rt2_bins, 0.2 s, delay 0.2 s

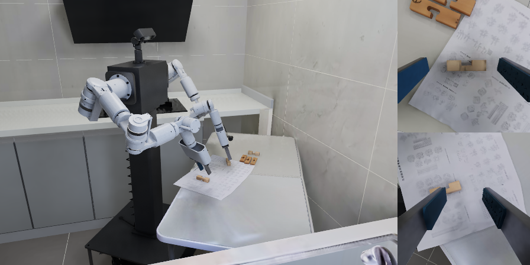R 415 -137 89, 23 41 -88, 87 -50 0, 49. L 459 153 60, 31 14 -94, 38 -92 -1, 94. Camera 846 -1413 778, -32 88 -34, 94 34 0

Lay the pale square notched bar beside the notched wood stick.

0 128 128 128 128 128 128 126 129 128 125 128 128 128 0
